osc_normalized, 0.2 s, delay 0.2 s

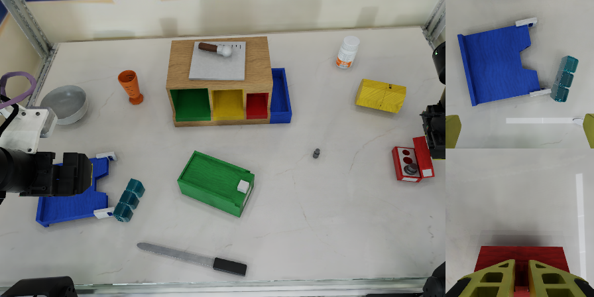R 291 -396 66, -7 -21 -98, -99 15 4, 8. L 199 315 181, 41 3 -91, -1 -100 -4, 93. Camera -41 14 619, 54 4 -84, -1 -100 -5

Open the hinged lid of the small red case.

[-0.001, -0.035, -0.020, 0.186, -0.022, -0.010, 1.00, 0.000, 0.000, 0.000, 0.000, 0.000, 0.000, -1.00]
